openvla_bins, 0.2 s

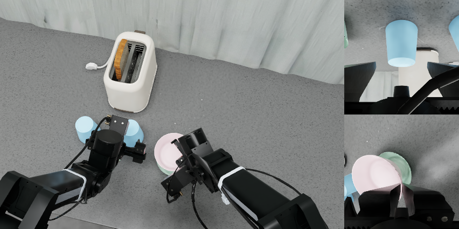R 42 148 912, -22 16 96, 60 80 0, 4. L -142 72 941, 18 -33 93, -96 -26 9, 83. Camera 991, 2 -41 -91

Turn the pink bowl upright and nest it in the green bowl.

128 128 128 128 128 128 0 128 128 128 128 128 128 255
